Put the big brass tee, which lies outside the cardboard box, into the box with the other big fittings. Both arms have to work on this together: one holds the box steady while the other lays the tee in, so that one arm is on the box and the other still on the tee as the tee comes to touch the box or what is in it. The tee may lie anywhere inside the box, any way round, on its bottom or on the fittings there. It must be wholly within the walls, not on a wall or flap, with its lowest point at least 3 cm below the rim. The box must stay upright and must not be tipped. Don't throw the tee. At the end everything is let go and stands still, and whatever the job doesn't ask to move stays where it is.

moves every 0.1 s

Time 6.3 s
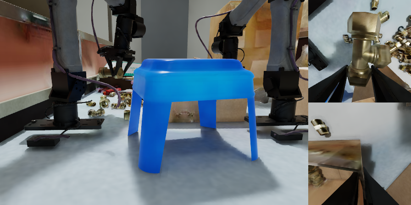C512 R576533464501600496600500509007 L465517448483598507546502589048

L496486500504499500490
L496491500503499501490
L497497501
L497500501
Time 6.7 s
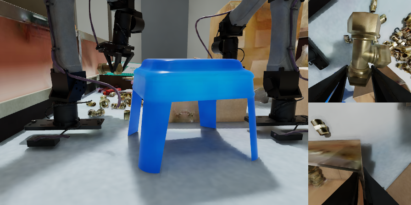C512 R576533464501600496600500509007 L464514448484598509546499589048

L498501502
L499501502
hold
hold
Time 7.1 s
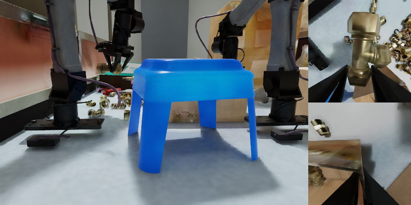C512 R576533464501600496600500509007 L464513448482598510546499589048

hold
hold
hold
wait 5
L509501500500504500490
